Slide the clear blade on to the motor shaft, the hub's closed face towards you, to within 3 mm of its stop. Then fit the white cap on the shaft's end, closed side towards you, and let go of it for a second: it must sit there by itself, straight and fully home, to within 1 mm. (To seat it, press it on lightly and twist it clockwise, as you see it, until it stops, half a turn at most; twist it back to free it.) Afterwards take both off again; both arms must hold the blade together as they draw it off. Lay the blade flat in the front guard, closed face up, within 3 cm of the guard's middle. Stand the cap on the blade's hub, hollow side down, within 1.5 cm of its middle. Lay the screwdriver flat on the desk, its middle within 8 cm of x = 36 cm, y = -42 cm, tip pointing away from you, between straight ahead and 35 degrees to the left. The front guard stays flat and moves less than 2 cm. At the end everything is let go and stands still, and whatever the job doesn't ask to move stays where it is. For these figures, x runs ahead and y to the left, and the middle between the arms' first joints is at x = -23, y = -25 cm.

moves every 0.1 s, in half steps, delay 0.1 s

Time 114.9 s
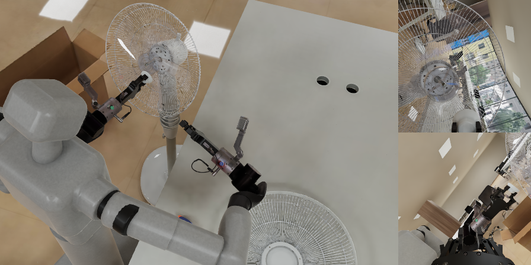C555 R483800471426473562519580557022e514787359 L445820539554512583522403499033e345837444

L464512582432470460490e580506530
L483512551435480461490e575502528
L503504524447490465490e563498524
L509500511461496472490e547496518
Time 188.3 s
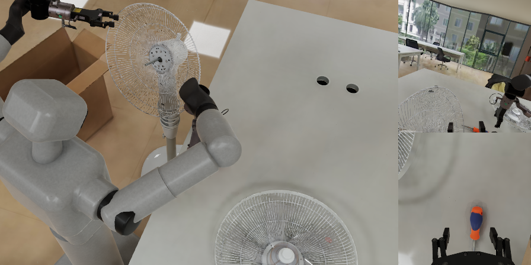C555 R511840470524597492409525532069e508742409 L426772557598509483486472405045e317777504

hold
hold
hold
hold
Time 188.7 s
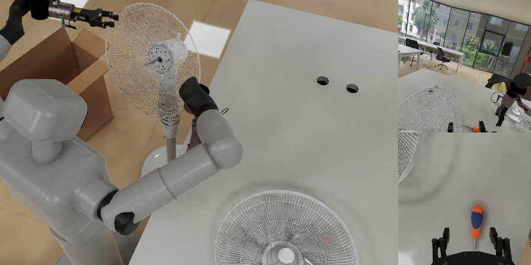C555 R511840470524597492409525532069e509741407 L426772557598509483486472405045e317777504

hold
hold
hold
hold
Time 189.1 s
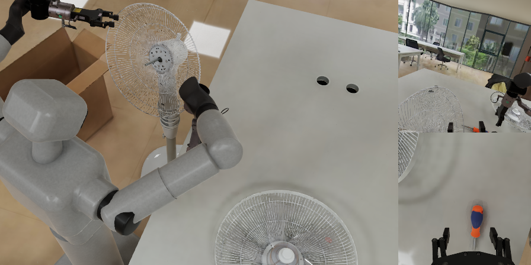C555 R511840470524597492409525532069e509740407 L426772557598509483486472405045e317777504

hold
hold
hold
hold
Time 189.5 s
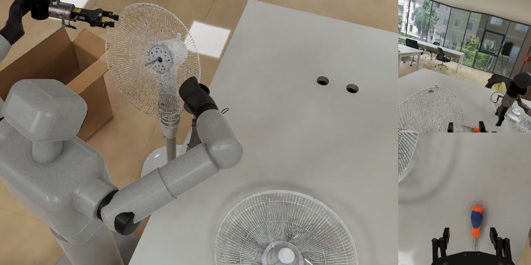C555 R511840470524597492409525532069e509740407 L426772557598509483486472405045e317777504

done
